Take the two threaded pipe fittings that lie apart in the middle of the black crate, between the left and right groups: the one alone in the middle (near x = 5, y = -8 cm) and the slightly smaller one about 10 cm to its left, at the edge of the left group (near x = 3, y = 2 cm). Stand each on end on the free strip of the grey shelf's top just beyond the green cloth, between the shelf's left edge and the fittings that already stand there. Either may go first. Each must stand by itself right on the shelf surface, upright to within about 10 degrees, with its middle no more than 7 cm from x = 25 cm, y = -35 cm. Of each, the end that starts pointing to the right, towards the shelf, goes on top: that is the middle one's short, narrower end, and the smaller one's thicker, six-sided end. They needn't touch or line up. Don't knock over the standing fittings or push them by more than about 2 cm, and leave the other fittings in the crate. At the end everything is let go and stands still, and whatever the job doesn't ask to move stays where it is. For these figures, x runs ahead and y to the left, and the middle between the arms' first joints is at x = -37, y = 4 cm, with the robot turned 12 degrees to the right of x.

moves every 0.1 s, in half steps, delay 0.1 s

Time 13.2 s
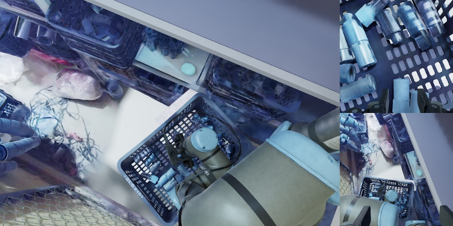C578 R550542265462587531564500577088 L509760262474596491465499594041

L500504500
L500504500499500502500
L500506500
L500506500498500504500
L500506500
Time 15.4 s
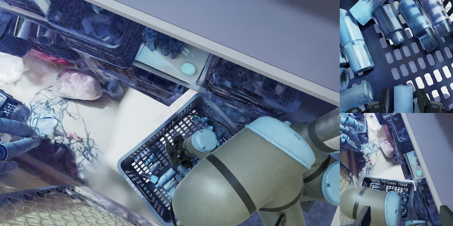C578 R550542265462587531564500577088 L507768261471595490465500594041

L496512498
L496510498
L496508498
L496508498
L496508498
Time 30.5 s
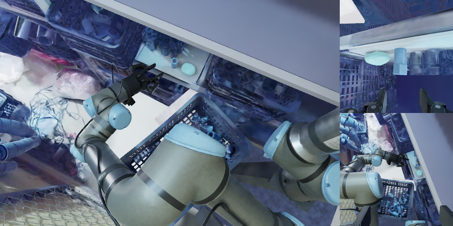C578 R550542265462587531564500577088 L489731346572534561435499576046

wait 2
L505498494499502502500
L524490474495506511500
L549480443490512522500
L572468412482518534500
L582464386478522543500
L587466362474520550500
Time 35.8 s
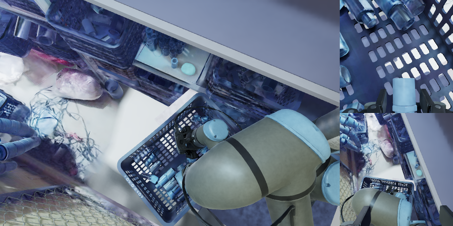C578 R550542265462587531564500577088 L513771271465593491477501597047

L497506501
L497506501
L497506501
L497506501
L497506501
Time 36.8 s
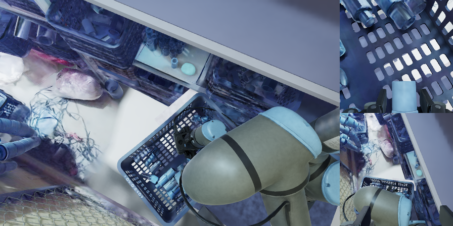C578 R550542265462587531564500577088 L512773271465593491477501597047

L498502499502500501460
L498500499500500500460
L499500497498500499472
L500500500498500499472
L500500500500500500472
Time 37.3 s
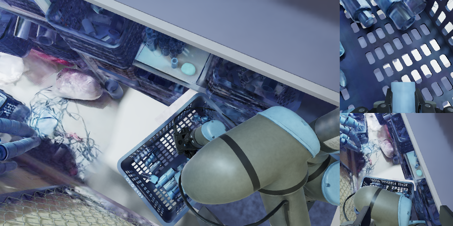C578 R550542265462587531564500577088 L512774271465593491477500597029

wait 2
L502490501
L504482500
L507436512509496486490
L509400524517492473490
L504368537523488465490
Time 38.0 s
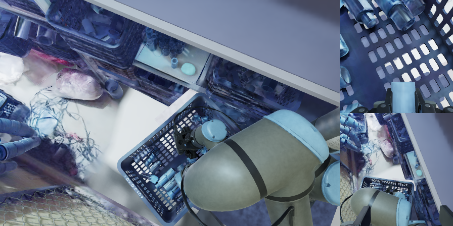C578 R550542265462587531564500577088 L513768272469595493475499597029

L504372537523486465490
L497374543522486464490
L492376545522488464490
L482378553521488466490
L476378555522488466490
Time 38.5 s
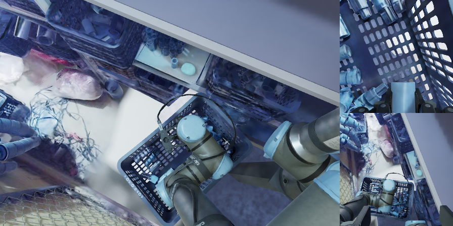C578 R550542265462587531564500577088 L513739281498600508464492593029

L469382561522486466490
L469382561522488466490
L479426541515492478490
L490466517506498492490
hold
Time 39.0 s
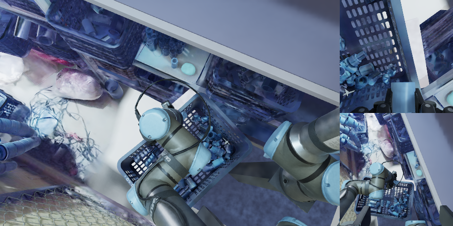C578 R550542265462587531564500577088 L508717292519595523454488588029

hold
hold
hold
L497500512502498496490
L490506540506496492490
L482514580512492484490
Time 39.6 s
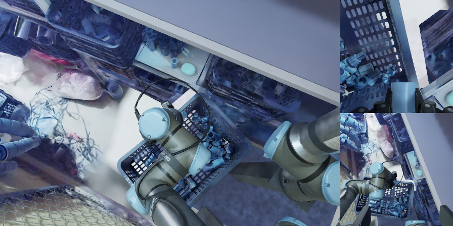C578 R550542265462587531564500577088 L507717293520595524454488588029

L471524619518488475490
L464532651524486467490
L458542668528484460490
L457552675529482456490
L457560672529482452490
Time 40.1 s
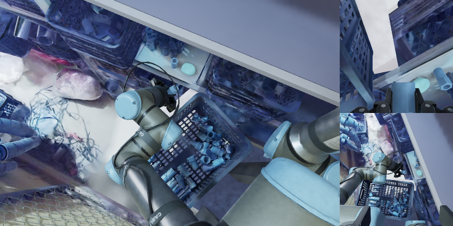C578 R550542265462587531564500577088 L500723323537583541443485581029

L459568662528482451490
L463570644528484451490
L470572621524486454490
L474566596522490457490
L479558572517492464490
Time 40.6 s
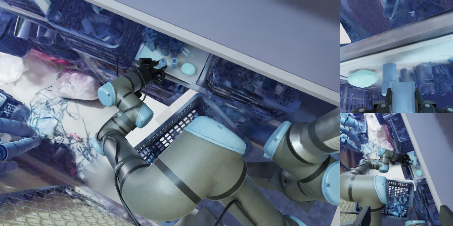C578 R550542265462587531564500577088 L492738356557554562429493570029

L487546547514494471490
L493530525509496482490
L495514511504498491490
L496504503
hold
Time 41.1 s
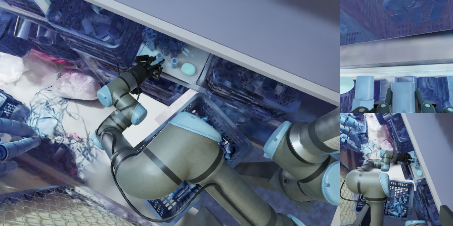C578 R550542265462587531564500577088 L490745365562539568426500568029

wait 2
L501504498
L500506500
L500506500
L500506500
hold
L500504500
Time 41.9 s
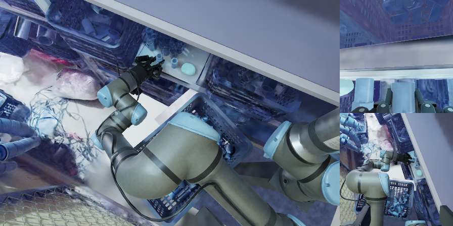C578 R550542265462587531564500577088 L490746365562538568426500567029

L500504500
L500504500
L500504500
hold
L500504500
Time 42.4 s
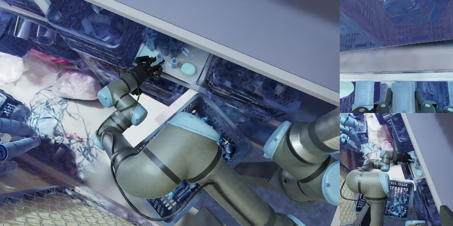C578 R550542265462587531564500577088 L490747365562538568426500567029

L500504500
L500504500
L499504502
L500500500
hold
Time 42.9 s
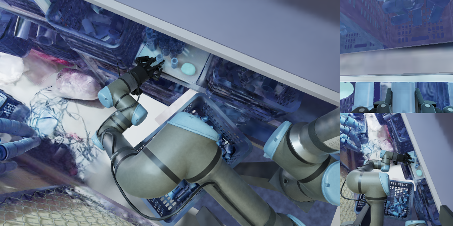C578 R550542265462587531564500577088 L490747365562538568426500567029

hold
L500498500
hold
L500498500500500500518
L500498500500500500518
L500498500500500500518
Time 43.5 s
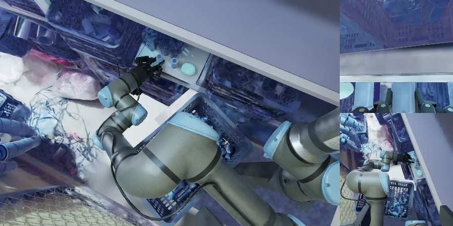C578 R550542265462587531564500577088 L490747365562538568426500567033

L499498502500500500510
hold
hold
L491490491
L483482481
L460456454
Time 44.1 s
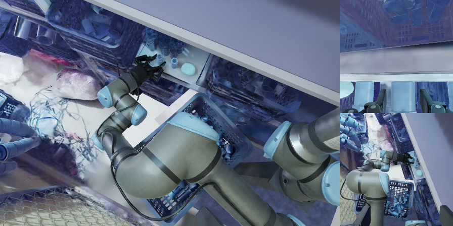C578 R550542265462587531564500577088 L489747364562538568426500567047

L441438437
L428422424502500501540
L428424424502500501540
L455452450500500500540
L480478477500500500527
